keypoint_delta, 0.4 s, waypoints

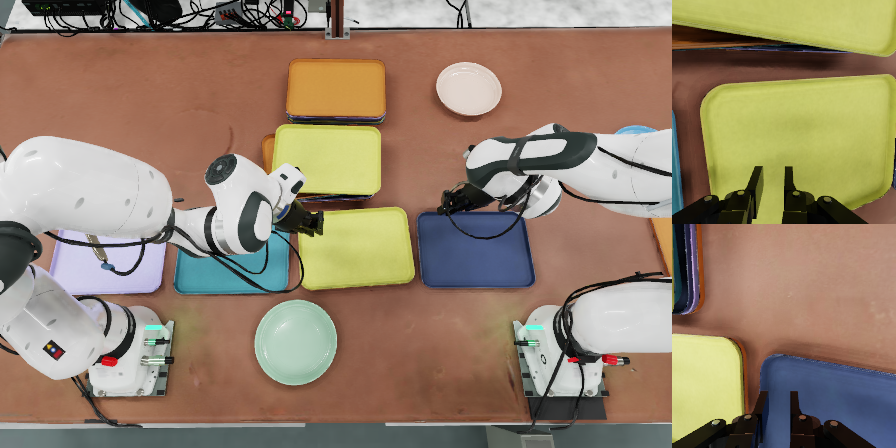R 277 961 406, -41 91 -2, 91 41 6, 21. L -59 951 346, 43 90 0, 90 -43 2, 21. Camera 1043, -1 93 36, 100 1 0

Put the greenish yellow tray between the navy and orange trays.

R429532501490495495497501496 L500500500504498500496501500
